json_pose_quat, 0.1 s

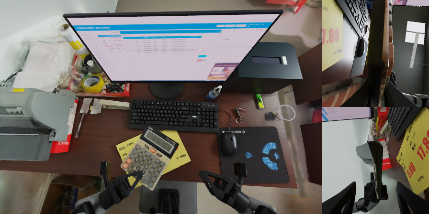R 180 -90 160, 56 82 -14, -20 -3 -98, 54. L 168 133 152, 59 -79 -15, 18 -6 98, 14. Camera 280 48 650, 27 4 -96, 4 -100 -3
{"right": {"position": [0.180, -0.090, 0.160], "rotation": [0.640, -0.702, 0.275, -0.146], "gripper": 0.054}, "left": {"position": [0.168, 0.133, 0.152], "rotation": [0.628, 0.706, 0.278, 0.171], "gripper": 0.014}}

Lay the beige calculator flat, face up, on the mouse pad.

{"right": {"position": [0.181, -0.091, 0.160]}, "left": {"position": [0.182, 0.074, 0.155], "rotation": [0.654, 0.691, 0.272, 0.145], "gripper": 0.000}}
